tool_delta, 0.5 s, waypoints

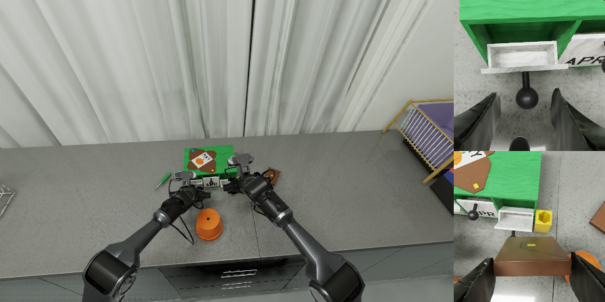R 54 663 449, -14 76 64, 98 0 21, 58. L -133 792 486, 3 76 65, 100 -2 -3, 39. Camera 854, 0 75 66, 100 0 0

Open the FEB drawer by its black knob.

R496499512503499499490 L511498502501505502499
